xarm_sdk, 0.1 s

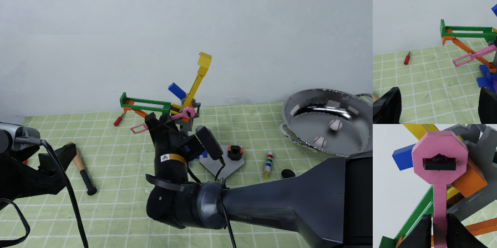R 395 78 182, 98 12 -14, -7 -41 -91, 10. L 241 241 282, 90 -18 -40, -21 -98 -4, 59. Camera 13 14 547, 71 4 -70, 0 -100 -7
right.set_servo_cartesian([394.6, 78.5, 181.9, -98.5, -23.5, -79.5])
right.set_gripper_position(81)
left.set_servo_cartesian([241.5, 241.3, 281.9, -174.8, -66.4, -17.1])
left.set_gripper_position(499)

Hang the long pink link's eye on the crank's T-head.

right.set_servo_cartesian([392.8, 73.9, 174.3, -102.0, -31.2, -78.5])
right.set_gripper_position(0)
left.set_servo_cartesian([241.5, 241.3, 282.1, -174.6, -66.4, -17.3])
left.set_gripper_position(506)
